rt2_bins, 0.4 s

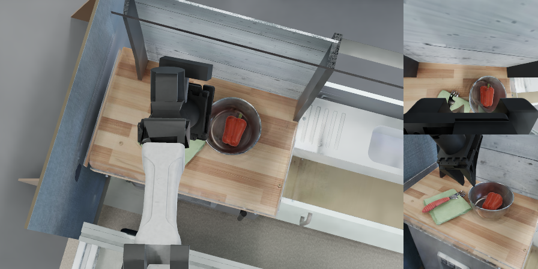R 316 23 77, 49 -23 -84, 0 -97 26, 32. Camera 58 -47 1422, 17 4 -98, 26 -97 0

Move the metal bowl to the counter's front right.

0 139 123 103 128 129 127 159
